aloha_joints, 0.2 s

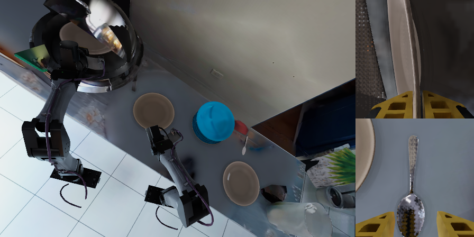R joints 37 80 51 -50 30 67, 257 -139 96, 43 -29 -85, -54 -84 1, 36. L joints 16 98 83 -12 3 91, 505 364 264, 87 19 -45, -44 -10 -89, 5. Camera -4 0 988, 42 -17 -89, 23 -93 28
[0.271, 1.709, 1.446, -0.206, 0.052, 1.595, 0.05, 0.642, 1.398, 0.888, -0.865, 0.520, 1.164, 0.38]

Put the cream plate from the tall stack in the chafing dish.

[0.267, 1.717, 1.428, -0.210, 0.072, 1.607, 0.00, 0.642, 1.398, 0.888, -0.865, 0.520, 1.164, 0.38]
